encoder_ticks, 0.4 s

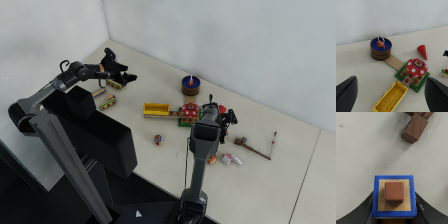R joints 19 115 -74 -23 49 82, 396 -235 54, 20 -25 -95, -77 -64 1, 31. L joints -15 54 -57 -15 38 11, 280 181 349, 78 -38 -50, -39 -92 8, 69. Camera -346 -411 1176, 51 33 -79, 53 -85 -1
2261,3352,1204,1788,2608,2986,31,1877,2666,1405,1882,2484,2173,69

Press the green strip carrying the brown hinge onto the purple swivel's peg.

2261,3339,1192,1800,2628,2971,0,1877,2666,1405,1882,2484,2173,70
